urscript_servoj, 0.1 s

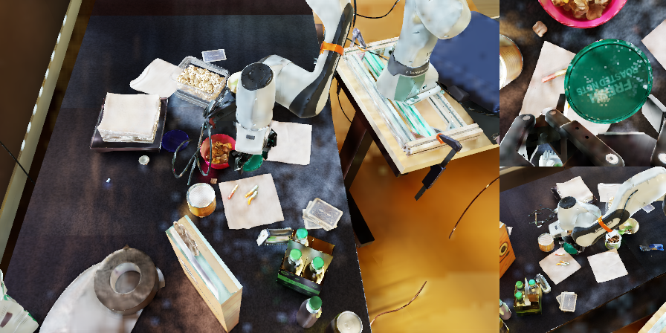R joints -9 35 28 -108 -25 137 -73, 606 190 104, 3 -1 -100, -95 -30 -3, 83. Camera 811 755 1016, -18 -51 -84, -95 32 1
servoj([-0.1572, 0.6098, 0.4932, -1.8807, -0.4399, 2.3934, -1.2789])
rq_move(14)

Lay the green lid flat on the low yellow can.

servoj([-0.1035, 0.7930, 0.4980, -1.5892, -0.4487, 2.2456, -1.4365])
rq_move(129)
